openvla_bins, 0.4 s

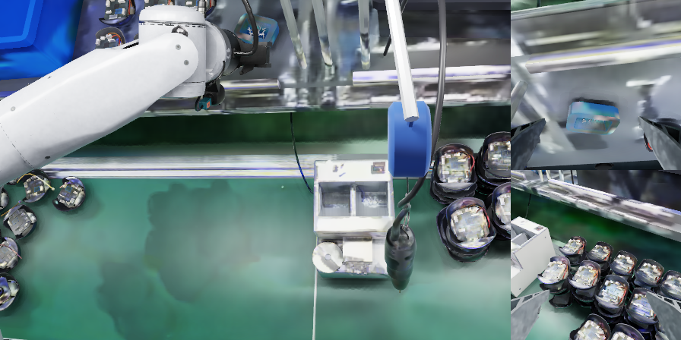R 457 113 569, -20 -52 83, 88 -47 -8, 82. L -25 -198 799, 30 -24 92, -95 -12 28, 82. Camera 966, -23 -31 -92

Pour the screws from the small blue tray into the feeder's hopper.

128 128 128 128 128 128 253 129 116 133 133 130 128 255
